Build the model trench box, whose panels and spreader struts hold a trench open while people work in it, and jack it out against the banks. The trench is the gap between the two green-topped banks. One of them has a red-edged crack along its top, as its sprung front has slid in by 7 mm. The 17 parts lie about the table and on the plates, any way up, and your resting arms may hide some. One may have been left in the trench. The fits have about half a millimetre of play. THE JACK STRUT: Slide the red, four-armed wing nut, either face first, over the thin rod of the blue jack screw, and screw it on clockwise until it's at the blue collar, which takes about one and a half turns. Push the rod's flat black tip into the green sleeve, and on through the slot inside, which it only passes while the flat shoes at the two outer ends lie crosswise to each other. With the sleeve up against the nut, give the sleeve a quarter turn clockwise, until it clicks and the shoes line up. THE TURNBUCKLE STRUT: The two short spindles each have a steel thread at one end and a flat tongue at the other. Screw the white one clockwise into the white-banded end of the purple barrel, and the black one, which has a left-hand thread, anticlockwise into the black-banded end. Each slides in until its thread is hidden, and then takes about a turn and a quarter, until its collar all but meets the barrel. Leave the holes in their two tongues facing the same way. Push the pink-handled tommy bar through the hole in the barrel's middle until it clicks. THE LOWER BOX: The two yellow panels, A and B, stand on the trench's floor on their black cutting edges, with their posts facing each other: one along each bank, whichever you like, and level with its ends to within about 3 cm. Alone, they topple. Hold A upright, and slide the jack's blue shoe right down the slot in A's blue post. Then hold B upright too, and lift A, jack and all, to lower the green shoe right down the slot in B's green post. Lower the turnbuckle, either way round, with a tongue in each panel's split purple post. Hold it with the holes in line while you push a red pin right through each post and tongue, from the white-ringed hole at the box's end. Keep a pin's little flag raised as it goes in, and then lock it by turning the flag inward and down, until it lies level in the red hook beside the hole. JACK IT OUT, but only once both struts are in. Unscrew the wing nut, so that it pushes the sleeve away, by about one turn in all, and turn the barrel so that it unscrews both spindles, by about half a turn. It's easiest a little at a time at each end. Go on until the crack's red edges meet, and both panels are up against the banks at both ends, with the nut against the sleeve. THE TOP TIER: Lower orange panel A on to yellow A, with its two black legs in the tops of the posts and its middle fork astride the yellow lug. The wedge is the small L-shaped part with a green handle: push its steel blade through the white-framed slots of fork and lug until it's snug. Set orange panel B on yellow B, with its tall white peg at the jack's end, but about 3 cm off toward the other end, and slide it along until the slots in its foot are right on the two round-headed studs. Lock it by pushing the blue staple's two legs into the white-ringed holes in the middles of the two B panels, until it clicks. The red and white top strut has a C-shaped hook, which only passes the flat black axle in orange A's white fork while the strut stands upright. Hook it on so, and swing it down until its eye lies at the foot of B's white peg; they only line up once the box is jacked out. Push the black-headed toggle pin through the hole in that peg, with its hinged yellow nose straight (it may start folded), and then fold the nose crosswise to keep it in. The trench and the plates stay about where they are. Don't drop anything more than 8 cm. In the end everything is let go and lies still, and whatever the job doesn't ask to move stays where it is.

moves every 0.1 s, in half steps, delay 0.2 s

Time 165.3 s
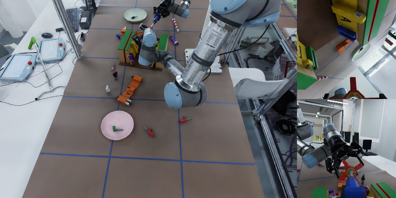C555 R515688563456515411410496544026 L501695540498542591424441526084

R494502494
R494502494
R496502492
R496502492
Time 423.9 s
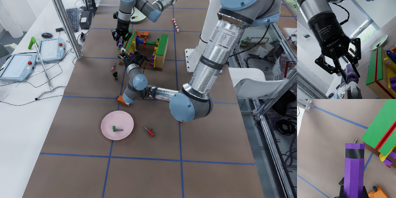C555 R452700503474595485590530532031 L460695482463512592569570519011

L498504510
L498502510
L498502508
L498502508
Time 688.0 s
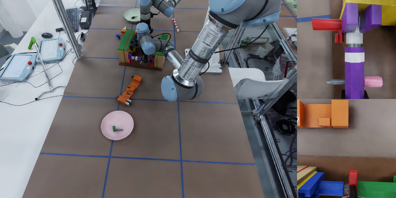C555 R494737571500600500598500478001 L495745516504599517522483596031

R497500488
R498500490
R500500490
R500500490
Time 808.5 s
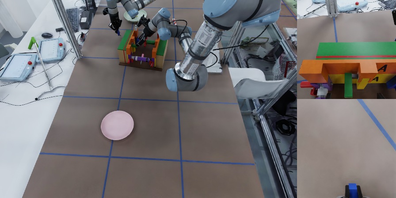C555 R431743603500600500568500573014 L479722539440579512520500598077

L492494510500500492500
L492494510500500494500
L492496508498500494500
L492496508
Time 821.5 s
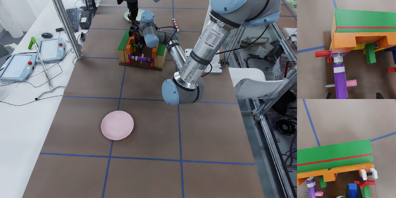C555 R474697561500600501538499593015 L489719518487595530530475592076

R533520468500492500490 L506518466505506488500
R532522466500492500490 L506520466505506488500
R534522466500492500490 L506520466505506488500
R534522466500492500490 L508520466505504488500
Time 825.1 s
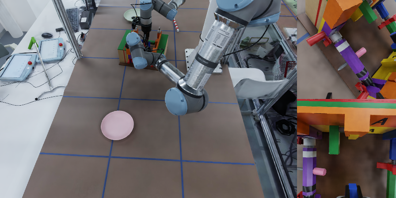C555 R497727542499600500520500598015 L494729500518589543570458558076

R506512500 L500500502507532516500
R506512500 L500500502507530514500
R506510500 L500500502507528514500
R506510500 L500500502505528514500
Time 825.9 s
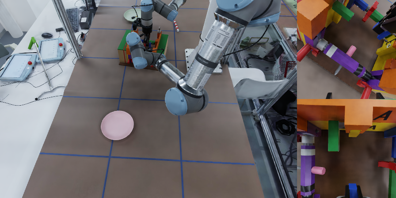C555 R498730541499600500520500598015 L494729500518589543588466533076

R506510500 L498502502505526512500
R504510500 L498502502505526514500
R504510500 L498500502505526514500
R504510500 L498500502505522512500
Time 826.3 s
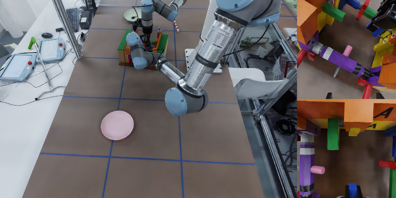C555 R499731541499600500520500598015 L494729500518589543593471521076

R504508502 L498500502502516508500
R504506502 L500500502502510504500
R502506502 L500500502502506502500
R502504502
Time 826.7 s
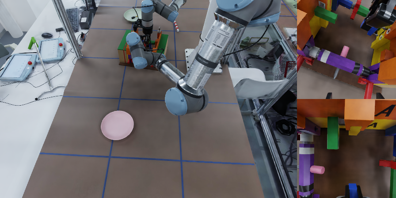C555 R499731541499600500520500598015 L494729500518589543596475512076

hold
hold
hold
hold
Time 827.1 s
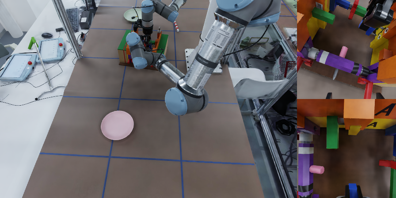C555 R499732541499600500520500598015 L494729500518588543596475510076

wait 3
R504500498500500498490
R510502498
R512502497
R514500497
R514500497
R514498497
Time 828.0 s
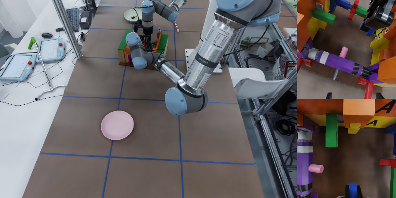C555 R500732541500600500520500598015 L494729501518588543596475510076

R512498497
R512498497
R512498497
R514498497
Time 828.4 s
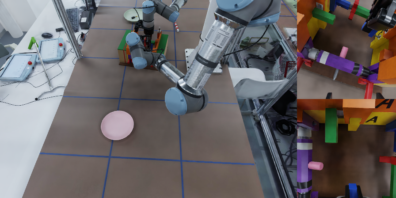C555 R501733541500600500520500598015 L494729501518588543596475510076

R512498497
R512498497
R514498497
R514498497
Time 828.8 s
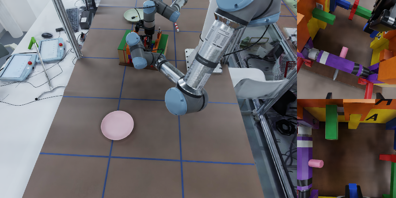C555 R503732541500600500520500598014 L494729501518588543596475510076

R514500497
R512500497
R512500497
R510500498
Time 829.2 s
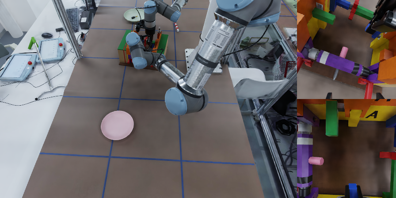C555 R504732541500600500520500598014 L494729501518588543596475510076

R510500498
R510500498
R512498497
R510498498
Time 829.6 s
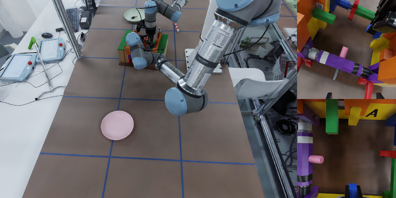C555 R505732540500600500520500598014 L494729501518588543596475510076

R510498498
R510498500
R508498500
R508498500
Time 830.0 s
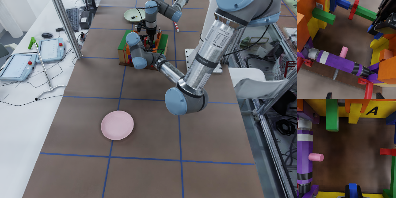C555 R506732540500600500520500598014 L494729501518588543596475510076

R508498500
R510500498
R510500498
R510500498
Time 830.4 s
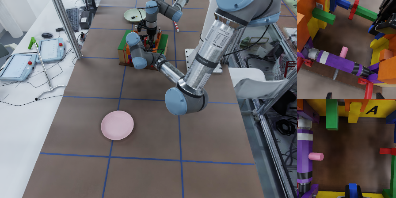C555 R506732540499600500520500598014 L494729501518588543596475510076

R500500500
hold
hold
hold
hold
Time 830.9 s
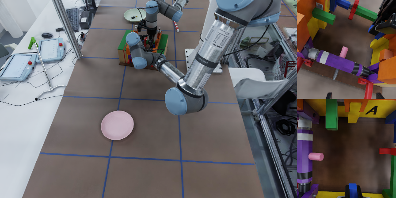C555 R506732540499600500520500598014 L494729501518588543596475510076

hold
hold
R500500500500500502520
R500500500500500502520
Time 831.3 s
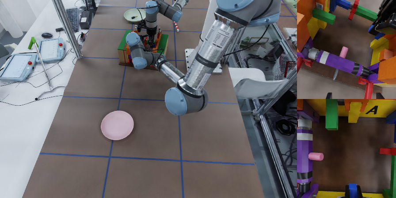C555 R506732540500600500520500598014 L494729501518588543596475510076

R500500500500500502520
R500500500500500500520
R500498500500500500515
hold
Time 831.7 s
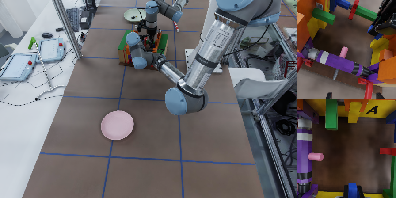C555 R506733540499600500520500598026 L494729501518588543596475510076

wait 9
R500484500
R502468500
R502430500
R502398500
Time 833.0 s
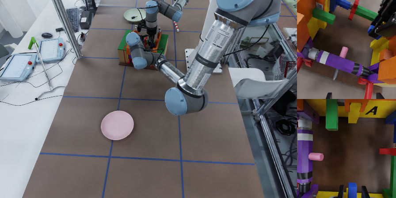C555 R506732540499600500520500598034 L494729501518588543596475510076

R504396506498510504500
R506404510496520508500
R511412522493534512500
R513418529491546516500
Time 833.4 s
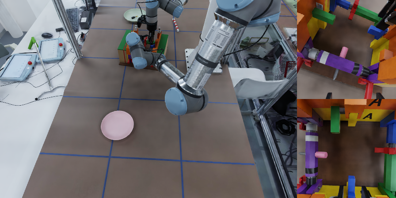C555 R506722540499600500521500598034 L494729501518588543596475510076

R516422541489554517500
R518422547487560517500
R522426553485562515500
R527428557483564515500
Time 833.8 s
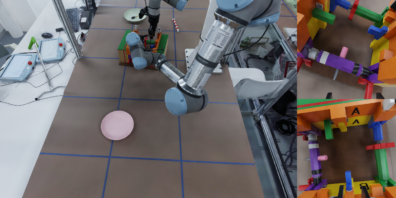C555 R507711543492600497537506593034 L494729501518588543596475510076

R529432561483564513500
R529436565480564511500
R531440569480564509500
R533444573478564507500
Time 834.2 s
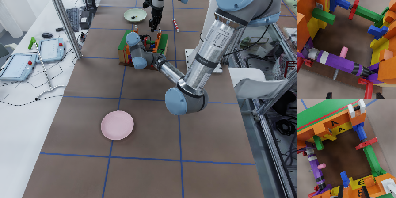C555 R510703549485599494557514581034 L494729501518588543596475510076

R531454567480556505500
R527462559482548503500
R524470551484540503500
R522476547486536503500
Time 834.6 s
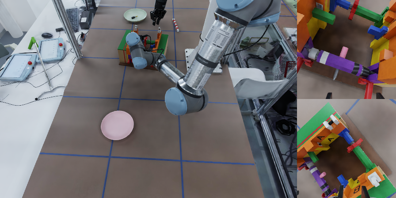C555 R513695558479597490577523559034 L494729501518588543596475510076

R516482535490526500500
R516486533492524500500
R516486533490524500500
R518486537490526500500
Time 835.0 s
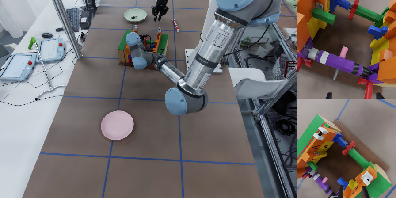C555 R516692563476596487585527545034 L494729501518588543596475510076

R520486539488528501500
R518488533490524500500
R518490533490524498500
R518490535490524498500
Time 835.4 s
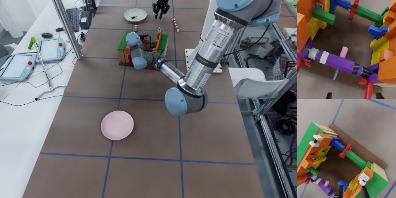C555 R518690567475596486589529535034 L494729501518588543596475510076

R518490539490526498500
R518488541488528499500
R516490535490522498500
R518492535490524498500
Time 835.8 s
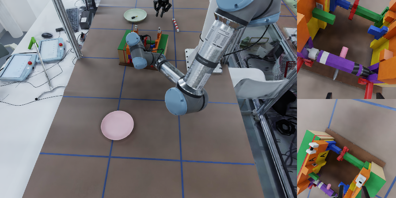C555 R519688571474595485592530526034 L494729501518588543596475510076

R518492537490524496500
R520494539488526497500
R520494543488526497500
R518494537490522496500
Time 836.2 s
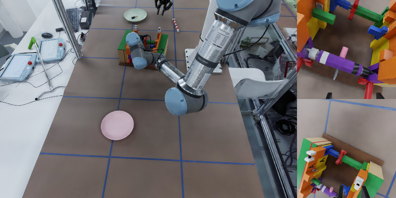C555 R521687576472595483594530514034 L494729501518588543596475510076

R518494537490522496500
R518496537490524496500
R520496541488526497500
R520496543488526497500
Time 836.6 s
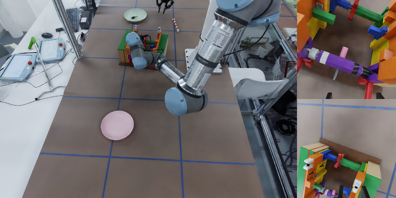C555 R523686581472594481596529503034 L494729501518588543596475510076

R518496537490524496500
R518498539490524496500
R520498539488524497500
R520500541488524495500
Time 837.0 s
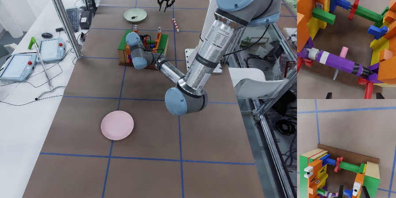C555 R525686585471594480596528492034 L494729501518588543596475510076

R520500543488524495500
R518500539488522495500
R518502537490522494500
R516502535490520494500
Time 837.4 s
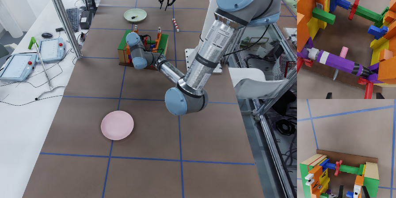C555 R527685589471593478595526482034 L494729501518588543596475510076

R516502533492518496500
R515502529492518496500
R513502527492516496500
R513502525492514496500
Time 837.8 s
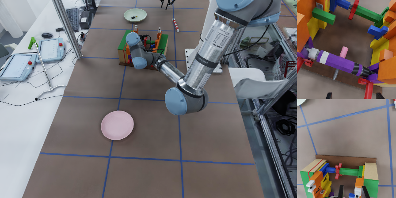C555 R529685594471593477593523472034 L494729501518588543596475510076

R511502522494512496500
R511502520494512496500
R509502518496510496500
R509502518496510498500
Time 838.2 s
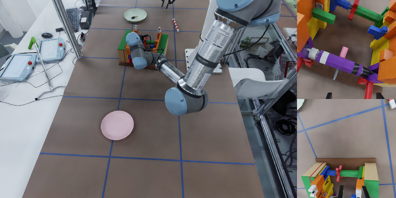C555 R531686597470592476592520465034 L494729501518588543596475510076

R509502516496508498500
R507502514496508498500
R507502512496506498500
R507502512496506498500
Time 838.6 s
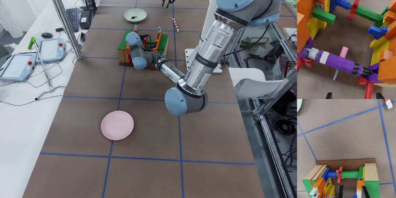C555 R532686599470592475590518461034 L494729501518588543596475510076

R506502510498506498500
R506502510498504498500
R506502510498504498500
R506502510
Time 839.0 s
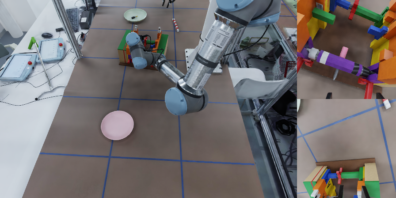C555 R532686600470592474589517458034 L494729501518588543596475510076

R506502510498504498500
R504502508
R504502508498506498500
R504502508498506498500
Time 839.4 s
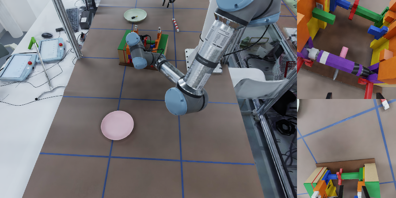C555 R533686602470592474589516457034 L494729501518588543596475510076

R504502508498506498500
R504502510
R504502508
R504502506
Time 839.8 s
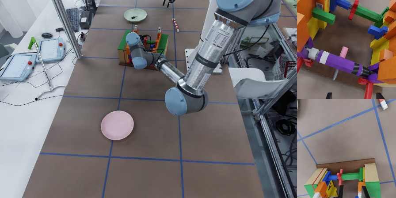C555 R533686602470592474588515455034 L494729501518588543596475510076

R504502504
R504502502
hold
hold
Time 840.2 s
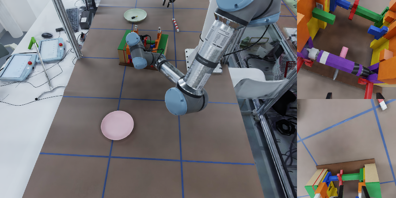C555 R533686603470592474587515454034 L494729501518588543596475510076

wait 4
R498500500490530490500
R498500500479562481500
R498500500471590473500
R498500500465608470500
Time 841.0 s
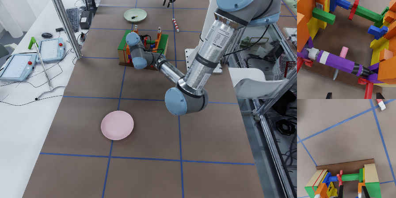C555 R534686603471592474586513451034 L494729501518588543596475510076

R498500500462618466500
R500500500460622466500
R505502512467600472500
R509504522473576477500
